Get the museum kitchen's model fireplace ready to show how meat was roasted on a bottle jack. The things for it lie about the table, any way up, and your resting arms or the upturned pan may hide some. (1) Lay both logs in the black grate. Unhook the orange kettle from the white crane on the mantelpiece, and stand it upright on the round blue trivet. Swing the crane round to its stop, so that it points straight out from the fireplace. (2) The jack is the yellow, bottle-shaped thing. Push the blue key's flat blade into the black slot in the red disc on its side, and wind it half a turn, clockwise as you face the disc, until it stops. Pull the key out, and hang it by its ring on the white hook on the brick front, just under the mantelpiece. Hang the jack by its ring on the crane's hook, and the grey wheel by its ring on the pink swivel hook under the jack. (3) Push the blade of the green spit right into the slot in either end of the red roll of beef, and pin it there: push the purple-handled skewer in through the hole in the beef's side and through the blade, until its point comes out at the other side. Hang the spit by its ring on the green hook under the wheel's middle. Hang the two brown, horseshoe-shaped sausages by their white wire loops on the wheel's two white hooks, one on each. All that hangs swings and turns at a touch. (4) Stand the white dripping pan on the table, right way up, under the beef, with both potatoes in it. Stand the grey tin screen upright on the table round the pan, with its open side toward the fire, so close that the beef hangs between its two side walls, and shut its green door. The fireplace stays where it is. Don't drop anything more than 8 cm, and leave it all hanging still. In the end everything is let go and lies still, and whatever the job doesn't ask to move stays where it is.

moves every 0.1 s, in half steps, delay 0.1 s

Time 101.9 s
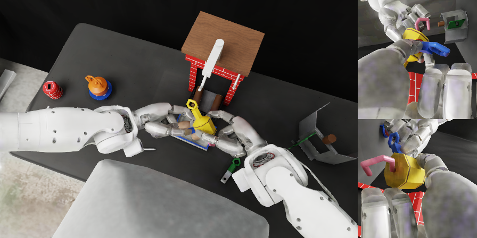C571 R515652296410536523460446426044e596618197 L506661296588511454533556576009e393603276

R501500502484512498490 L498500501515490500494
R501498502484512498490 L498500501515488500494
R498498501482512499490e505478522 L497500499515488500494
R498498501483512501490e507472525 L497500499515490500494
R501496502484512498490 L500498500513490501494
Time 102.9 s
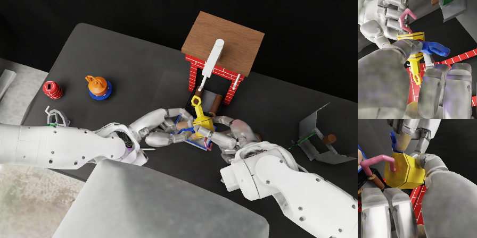C571 R515653297418547531444427461044e597602211 L506661295595522479513532594009e391606274

R501496502484512498490 L500498500515490500494
R501498502484512498490 L499500498515488500494
R501498502484512498490 L499500498513488501494
R501498502484514498490 L500500500513490501494
R501498502484514498490 L500500500515490500494e501522491
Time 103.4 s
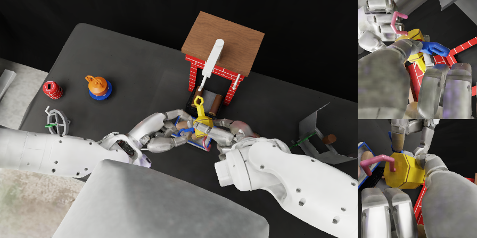C571 R515653297421553532440423478044e596591219 L506661295597524491504520598009e393607274

R501500502484512498490 L499500498515488500494e488542472
R500500500485512500490 L497502499513488501494
R500500500485512500490 L497504497513488501494
R501500502482512499490e476456525 L497504497514488503494
R500500500486510497490e479460522 L497504497510492502494
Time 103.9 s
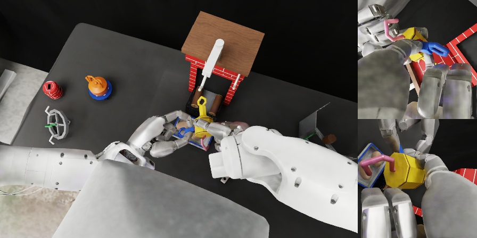C571 R515653298426559533438422500044e591581226 L506660295596526506493504600009e391619266

R498498501491506499490 L499502498506494499494
R501500502491506499490 L500502500508494499494e498530470
R500500500491506499490e484472513 L499502498509494501494e498530470
R500500500496504500490 L498504496
hold
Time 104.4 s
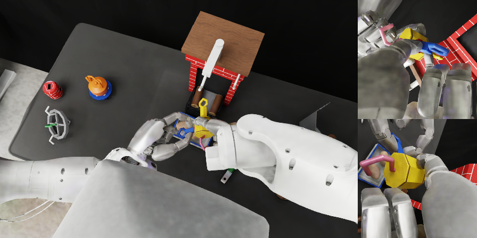C571 R516653298429562532437423511044e587574230 L506660295596525513487497599009e390626259

hold
hold
R500500500502500499490 L500500500497502499494
R500500500504498500490 L500500500496502500494
R500500500504496500490 L500500500496502500494
R500500500506496499490e490472502 L500500500496504500494e491516473
